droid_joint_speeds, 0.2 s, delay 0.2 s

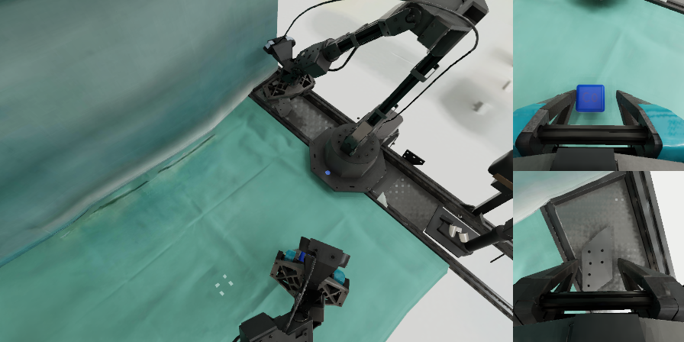R joints -88 -9 59 -23 21 42, 274 -484 26, 35 -12 -93, -34 -94 0, 56. L joints -20 51 -32 46 43 -70, -116 -192 36, 30 -65 -70, -91 -42 1, 56. Camera -119 -17 689, 34 -31 -89, -68 -74 0

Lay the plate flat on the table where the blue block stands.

[0.00, 0.00, 0.00, 0.00, 0.00, 0.00, 0.00, 0.00, 0.00, -0.01, -0.02, 0.01, 0.02, 0.00]
